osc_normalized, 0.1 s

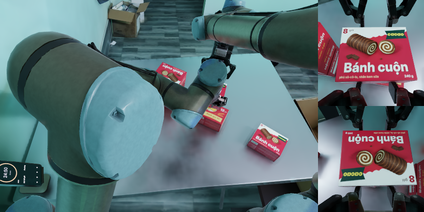R 562 -225 167, -39 15 -91, 36 93 0, 48. L 454 -183 168, 39 -15 -91, -36 -93 0, 48. Camera -111 8 884, 61 -1 -79, 0 -100 0

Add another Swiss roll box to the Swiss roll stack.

[0.013, 0.018, 0.027, 0.008, -0.002, -0.007, -0.11, 0.015, 0.024, 0.026, 0.000, 0.000, -0.010, -0.09]
